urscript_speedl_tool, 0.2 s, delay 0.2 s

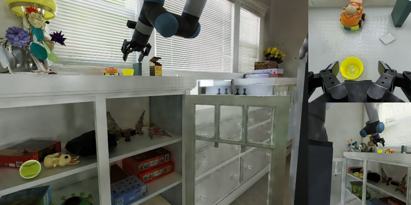R -106 -122 842, -41 72 56, 81 0 58, 76. Camera 349, 0 11 99, 100 2 0

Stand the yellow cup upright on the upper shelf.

speedl(in_tool([0.001, 0.001, 0.001, 0.00, 0.00, 0.00]), a=5)
rq_move(27)
